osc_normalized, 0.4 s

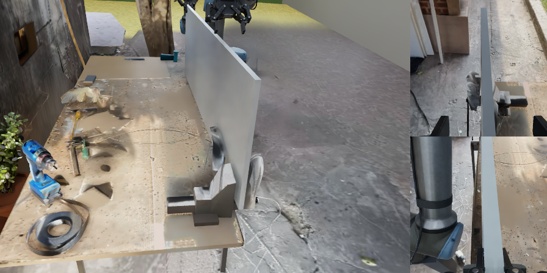R 272 215 417, 4 67 -74, 100 -6 0, 18. L 329 1172 536, 5 74 -67, 100 -7 0, 87. Camera 681 2200 804, -23 -82 -53, -97 24 6

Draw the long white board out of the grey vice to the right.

[-0.001, -0.017, 0.021, 0.000, 0.000, 0.000, 0.99, 0.000, 0.000, 0.000, 0.000, 0.000, 0.000, -0.99]
